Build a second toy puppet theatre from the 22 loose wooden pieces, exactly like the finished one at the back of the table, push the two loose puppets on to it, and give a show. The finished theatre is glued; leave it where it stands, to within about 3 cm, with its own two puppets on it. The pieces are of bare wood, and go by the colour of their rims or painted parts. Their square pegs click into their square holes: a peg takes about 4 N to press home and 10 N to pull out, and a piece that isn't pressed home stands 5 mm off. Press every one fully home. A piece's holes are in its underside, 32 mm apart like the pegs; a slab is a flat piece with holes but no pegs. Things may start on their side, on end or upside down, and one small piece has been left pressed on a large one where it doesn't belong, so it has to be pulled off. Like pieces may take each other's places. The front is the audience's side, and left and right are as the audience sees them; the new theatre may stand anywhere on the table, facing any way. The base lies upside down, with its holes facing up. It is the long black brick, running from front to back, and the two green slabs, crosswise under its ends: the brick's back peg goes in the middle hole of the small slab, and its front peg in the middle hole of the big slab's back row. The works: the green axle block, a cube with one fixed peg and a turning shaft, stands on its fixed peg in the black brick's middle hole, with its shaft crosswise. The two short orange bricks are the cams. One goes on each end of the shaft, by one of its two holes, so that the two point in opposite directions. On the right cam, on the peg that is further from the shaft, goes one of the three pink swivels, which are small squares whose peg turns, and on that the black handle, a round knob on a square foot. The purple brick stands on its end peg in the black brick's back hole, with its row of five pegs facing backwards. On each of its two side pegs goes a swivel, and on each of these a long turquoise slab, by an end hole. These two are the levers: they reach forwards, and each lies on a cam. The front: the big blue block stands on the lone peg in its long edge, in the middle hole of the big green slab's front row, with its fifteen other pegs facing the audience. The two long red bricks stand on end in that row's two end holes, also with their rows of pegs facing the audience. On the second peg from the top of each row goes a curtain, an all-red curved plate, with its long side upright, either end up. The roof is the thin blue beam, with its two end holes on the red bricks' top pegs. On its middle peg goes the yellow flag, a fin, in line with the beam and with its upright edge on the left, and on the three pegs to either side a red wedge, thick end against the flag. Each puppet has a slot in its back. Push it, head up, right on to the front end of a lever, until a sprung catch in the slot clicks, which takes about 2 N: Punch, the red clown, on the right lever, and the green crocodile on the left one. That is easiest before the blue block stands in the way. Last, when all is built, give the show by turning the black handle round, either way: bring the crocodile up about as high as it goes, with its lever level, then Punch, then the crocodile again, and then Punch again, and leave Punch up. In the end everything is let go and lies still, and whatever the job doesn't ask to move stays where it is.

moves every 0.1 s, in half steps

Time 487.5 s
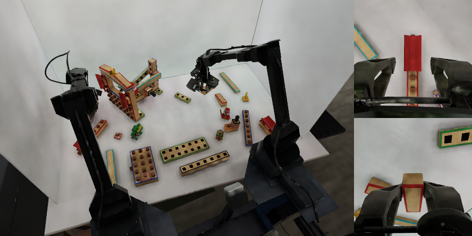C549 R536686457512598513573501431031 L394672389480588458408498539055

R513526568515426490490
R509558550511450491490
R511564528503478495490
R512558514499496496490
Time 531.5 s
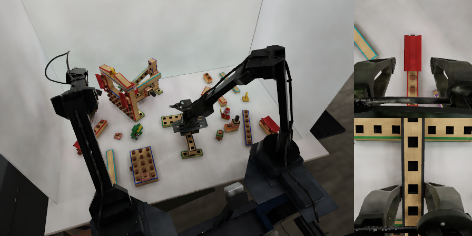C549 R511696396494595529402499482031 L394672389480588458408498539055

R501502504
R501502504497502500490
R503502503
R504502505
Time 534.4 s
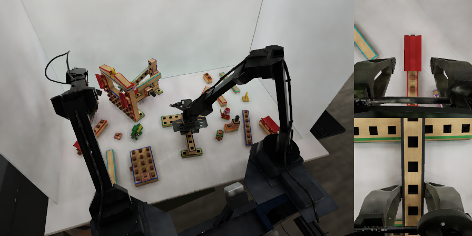C549 R512697396495596528401499485031 L394672389480588458408498539055

R497498490500490500490
R496498493499492498490
R499498498499494498490
hold
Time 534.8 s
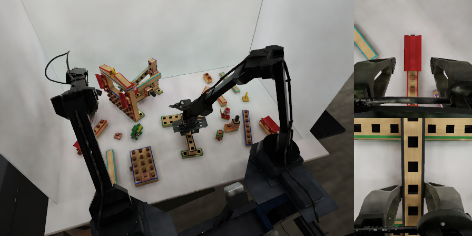C549 R512697396494596527402499482031 L394672389480588458408498539055

R498496504500500500490
R498496504
R500496503501504502490
R499498498
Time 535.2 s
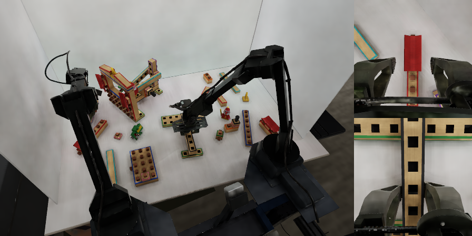C549 R512697396495596527402499483031 L394672389480588458408498539055

R500496497
R502498496499498498490
R500500497
R496498498
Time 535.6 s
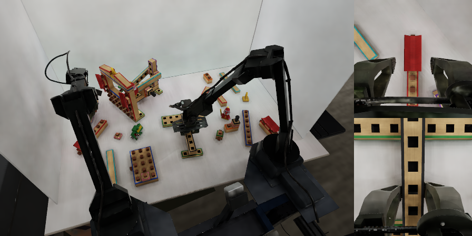C549 R512697396495596527401500483031 L394672389480588458408498539055

R496498498497498500490
R497498500
R496498501
R496498501
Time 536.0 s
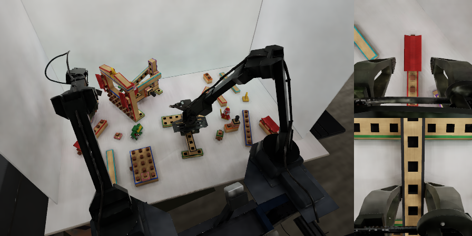C549 R512697396495596526402500483031 L394672389480588458408498539055

R496498501
hold
hold
hold
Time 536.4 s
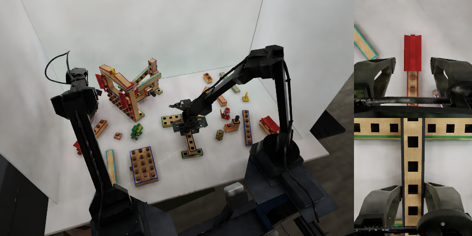C549 R512697396495596526402500482031 L394672389480588458408498539055

hold
hold
R502506499496500498490
R506512498490500498490
R507516496492502497490
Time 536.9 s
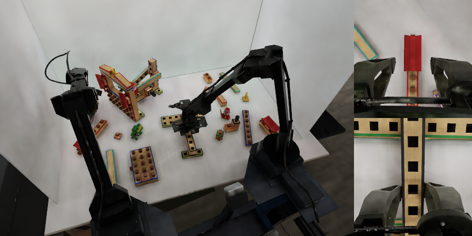C549 R511698396495597523402500481031 L394672389480588458408498539055

R507518496495504497490
R510520494496504495490
R515524493496504495490
R516522491496504495490
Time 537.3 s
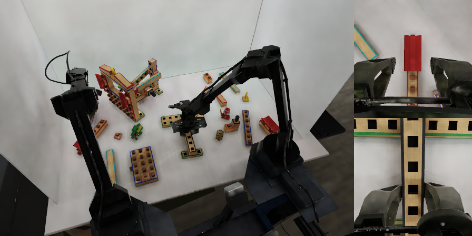C549 R511699396496597522402500482031 L394672389480588458408498539055

R518522490496502495490
R518520490499502496490
R515518490503502497490
R518518490
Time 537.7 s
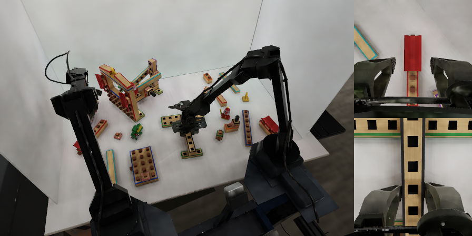C549 R511699396496597524402500482031 L394672389480588458408498539055

R518518490499500496490
R513512491499500496490
R506506495500500497490
R503502497500498500490
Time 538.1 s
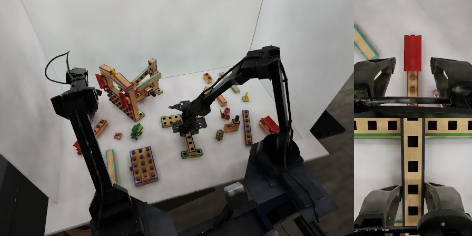C549 R511699396496597525402500483031 L394672389480588458408498539055

R498496501
hold
hold
hold
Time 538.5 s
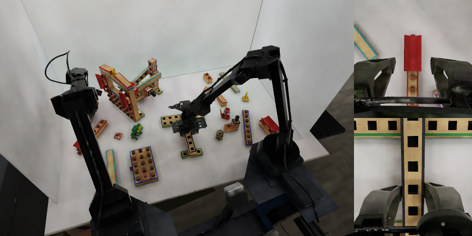C549 R511699396496597524402500482031 L394672389480588458408498539055

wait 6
R499498498500500500514
R499498498500500500513
R498498501500500500512
hold
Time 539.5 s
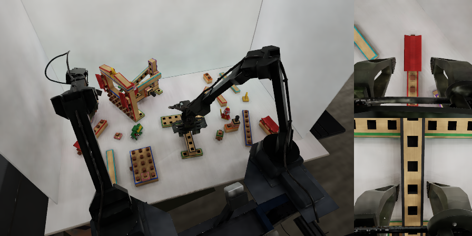C549 R511699396496597524402501482044 L394672389480588458408498539055

hold
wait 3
R505482493
R508464488500500497500
R514448483
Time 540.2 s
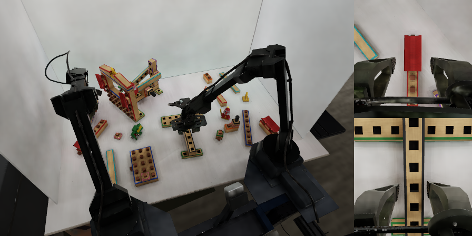C549 R511694396495597525402500483044 L394672389480588458408498539055

R520440480498500494500
R556448489488508489500
R591460498480516486500
R627482507467530486507
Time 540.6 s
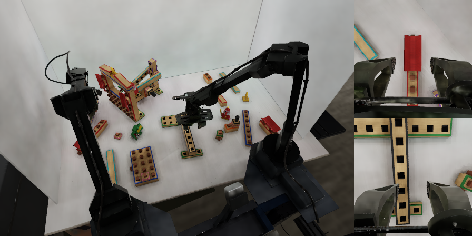C549 R520684394501598518401504486045 L394672389480588458408498539055

R644498511458538488507
R643502509449548499500
R634500506446556507500
R605504497455554515500
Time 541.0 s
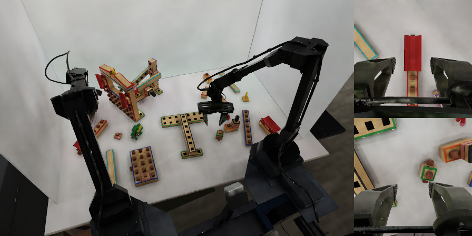C549 R543683399501599489401502511050 L394672389480588458408498539055

R577508489463548519500
R537524476476528512500
R512540468485512505500
R502536469492502499500
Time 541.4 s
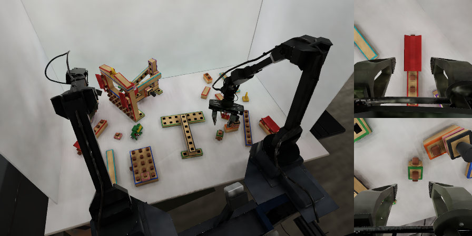C549 R550686398490597480404496527050 L394672389480588458408498539055

R503526473493500498500
R506516479493500498500
R507514481493498498500
R507514481495500497500
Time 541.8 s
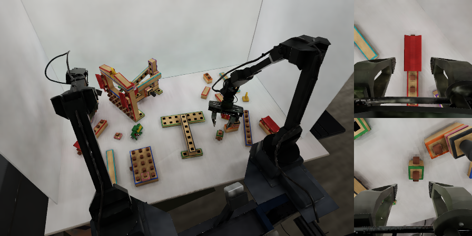C549 R550687397490597479404496527050 L394672389480588458408498539055

R507514483495500497500
R505510488
R504506489
R500504494
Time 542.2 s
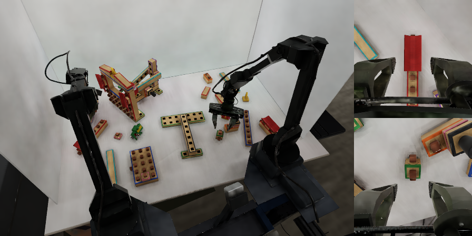C549 R551689396491597477404498527050 L394672389480588458408498539055

hold
hold
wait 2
R497516500
R494532500503498500500
